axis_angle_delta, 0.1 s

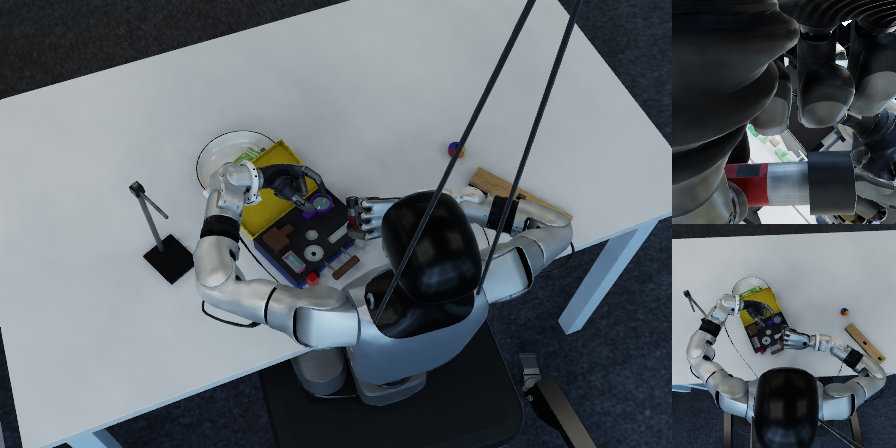R 243 13 127, 29 50 -82, -37 85 39, 15, tips -41 78 127, -39 107 127, -32 75 77, -47 78 73, -57 80 60. L 280 77 173, -74 -63 -24, 67 -67 -33, 38, tips 12 72 133, 10 123 131, 14 82 77, 29 84 75, 42 84 66. Camera -418 243 1305, 49 -14 -86, -28 -96 0

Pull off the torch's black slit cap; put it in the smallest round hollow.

right position: -0.3 1.1 -0.1; rotation: -0.27 -0.23 0.94 7.8; gripper: 0.0; index: 0.0 0.0 0.0; little: 0.0 0.0 0.0
left position: 0.0 0.0 0.0; gripper: 4.2; thumb: 0.0 0.1 0.0; index: 0.0 -0.1 0.0; little: 0.0 0.0 0.0
